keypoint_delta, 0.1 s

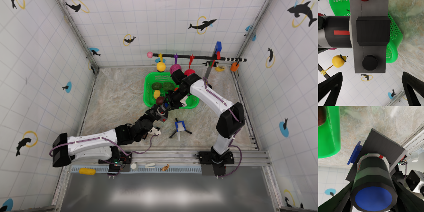R 10 746 422, -61 77 -18, 29 0 -96, 46. L -83 759 386, 28 42 86, -60 78 -19, 78. Camera 945, -3 87 50, 100 4 0

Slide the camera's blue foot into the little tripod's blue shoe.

R500500500513500456487500544 L506502514517498498509502493
